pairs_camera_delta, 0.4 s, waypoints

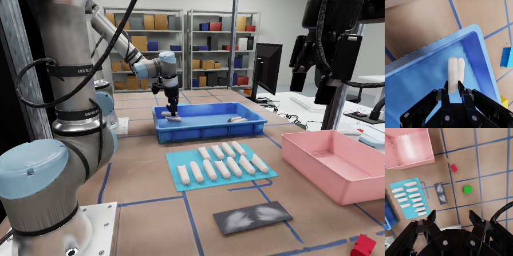R 203 -51 393, -8 92 37, 1 37 -93, 87. L -98 -83 1209, 6 79 60, 24 -60 76, 28. Camera 448, 1 -93 -37

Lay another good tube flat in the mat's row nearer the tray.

R: position x=+0 y=+0 z=+0 | L: position x=+27 y=-105 z=-153 rotation rx=+0.2 ry=-14.6 rz=-5.7 grip=-28
